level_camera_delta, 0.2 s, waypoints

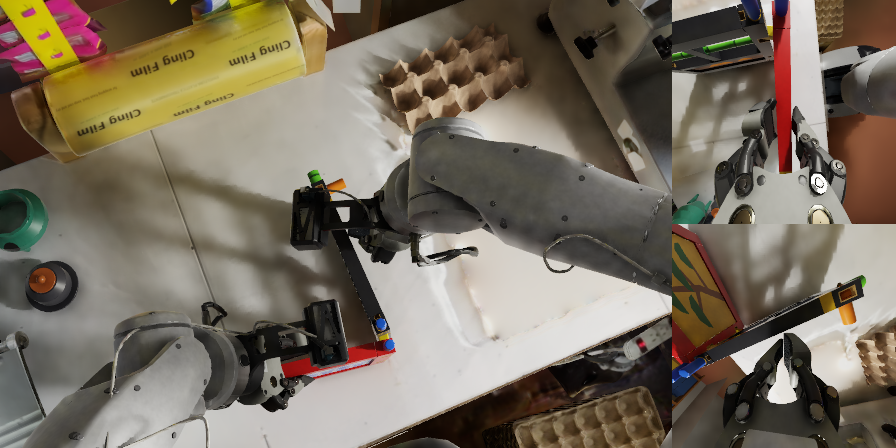R 39 908 269, -30 95 1, 4 0 100, 0. L -43 910 105, 51 85 12, 21 1 -98, 19. Camera 1063, 0 95 30, 100 0 0

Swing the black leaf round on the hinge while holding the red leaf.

R500500500 L498501505500500501485
